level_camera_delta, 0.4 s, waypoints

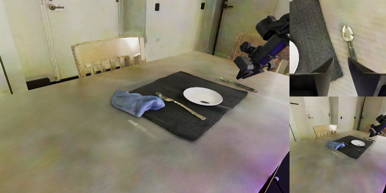R 401 275 704, -30 88 38, 88 10 46, 30. Camera 331, 2 47 88, 100 -3 0

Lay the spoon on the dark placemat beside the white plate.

R524521531504477490499
